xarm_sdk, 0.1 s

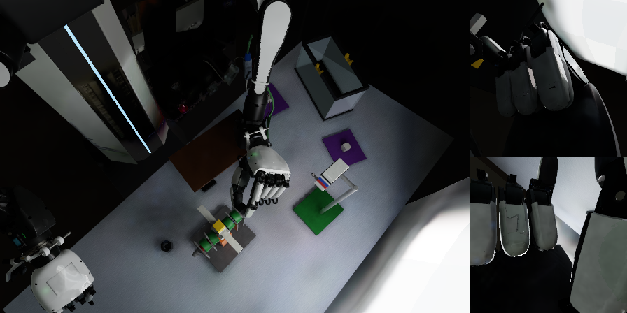R 326 -344 129, 0 10 -99, -100 4 1, 46, tips 39 103 69, 40 33 75, 23 74 8, 39 72 -5, 53 72 -17. L 449 53 173, 11 -99 -4, 71 5 70, 31, tips 30 -100 72, 31 -44 75, 19 -74 9, 32 -73 -5, 47 -73 -20. Camera 541 -50 857, -27 23 -93, 65 76 0
right.set_servo_cartesian([325.8, -344.0, 128.7, 179.6, 5.8, -92.5])
right.set_gripper_position(412)
right.move_thumb(38.8, 102.8, 68.8)
right.move_index(39.7, 32.7, 75.0)
right.move_middle(23.4, 73.8, 8.2)
right.move_ring(38.6, 71.8, -4.9)
right.move_little(52.8, 72.4, -16.7)
left.set_servo_cartesian([449.1, 52.6, 173.4, 92.9, 45.3, 8.4])
left.set_gripper_position(276)
left.move_thumb(30.2, -100.4, 71.7)
left.move_index(30.9, -43.7, 74.6)
left.move_middle(19.5, -73.8, 8.8)
left.move_ring(32.0, -72.8, -4.8)
left.move_little(47.3, -72.7, -19.9)

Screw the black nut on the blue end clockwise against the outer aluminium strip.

right.set_servo_cartesian([325.7, -343.8, 128.5, 179.6, 5.9, -92.5])
right.set_gripper_position(450)
right.move_thumb(38.8, 102.7, 68.8)
right.move_index(39.7, 33.3, 74.9)
left.set_servo_cartesian([448.0, 50.3, 173.0, 92.5, 45.1, 8.0])
left.set_gripper_position(519)
left.move_thumb(28.9, -107.9, 73.3)
left.move_index(30.3, -36.0, 76.7)
